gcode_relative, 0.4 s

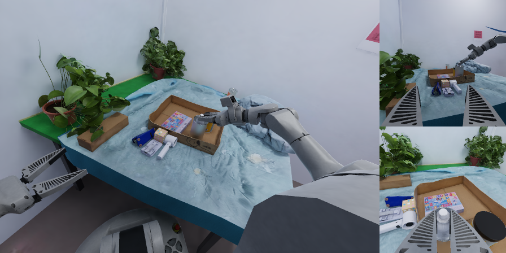R 463 -390 180, 74 37 -56, 48 -88 4, 30. L 285 158 169, 57 -82 0, -82 -57 0, 110. Base. Head -24 41. Camera -109 0 632, 68 -40 -61, -35 -91 20

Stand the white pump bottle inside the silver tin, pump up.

T1 G91 G1 X-0.6 Y0.4 Z-1.2 A0.2 B0.0 C0.0 S0.0
